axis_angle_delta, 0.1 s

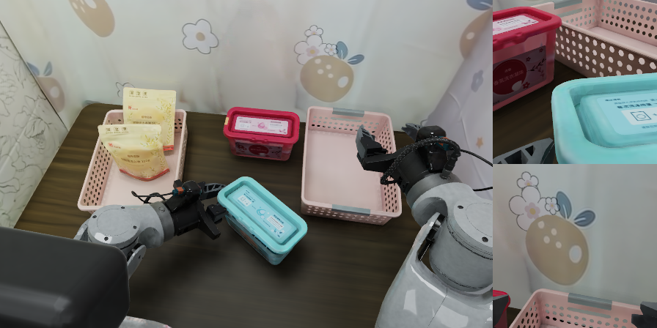R 457 -302 249, 93 27 -26, 27 -96 -2, 79. L 362 -24 91, 67 -62 -41, -67 -74 1, 22. Camera 47 -128 703, 54 11 -83, 18 -98 -2

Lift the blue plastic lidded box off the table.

left position: 0.5 -0.5 -0.4; rotation: -0.73 0.66 0.16 2.8; gripper: 0.0
